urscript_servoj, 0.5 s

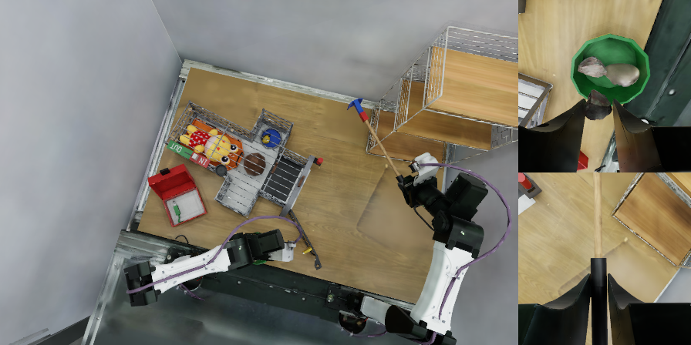R joints -6 94 103 -60 -26 -39, 403 -296 274, 62 37 -69, 62 -77 13, 18. L joints -61 76 58 -55 5 19, 120 91 103, 6 -30 -95, -98 -19 -1, 30. Camera 172 93 1117, 19 4 -98, 23 -97 0
servoj([-0.1087, 1.6347, 1.7973, -1.0416, -0.4587, -0.6821]) # right
rq_move(199) # right
servoj([-1.0590, 1.3244, 1.0055, -0.9626, 0.0872, 0.3290]) # left
rq_move(160) # left

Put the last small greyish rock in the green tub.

rq_move(255) # right
servoj([-1.0854, 1.2346, 0.9134, -0.9387, 0.1127, 0.3617]) # left
rq_move(255) # left
